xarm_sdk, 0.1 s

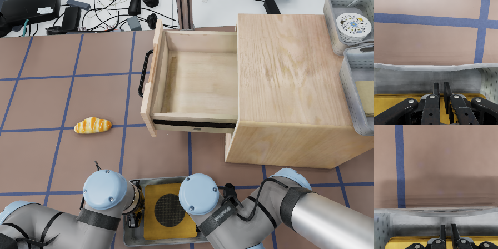R 247 -27 34, 0 0 -100, -100 -4 0, 10. L 260 156 35, 0 0 -100, 100 4 0, 10. Camera 175 -26 807, 42 4 -91, -2 -100 -5
right.set_servo_cartesian([247.1, -26.8, 34.0, -179.9, -0.2, -87.7])
right.set_gripper_position(98)
left.set_servo_cartesian([259.8, 156.5, 35.2, -179.9, -0.3, 92.2])
left.set_gripper_position(95)

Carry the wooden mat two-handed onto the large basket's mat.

right.set_servo_cartesian([248.1, -23.9, 34.3, -179.9, 0.3, -87.7])
right.set_gripper_position(100)
left.set_servo_cartesian([260.0, 154.1, 35.1, -180.0, 0.1, 92.0])
left.set_gripper_position(99)
